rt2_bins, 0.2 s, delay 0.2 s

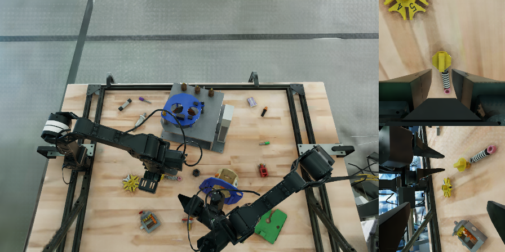R -162 39 130, 57 73 -38, -12 -38 -92, 79. L -46 148 80, -1 1 -100, 97 -25 -1, 26. Camera -310 19 1023, 43 1 -90, 0 -100 -1

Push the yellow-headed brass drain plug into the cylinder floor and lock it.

0 128 128 129 127 125 129 1 129 128 127 129 126 128 169
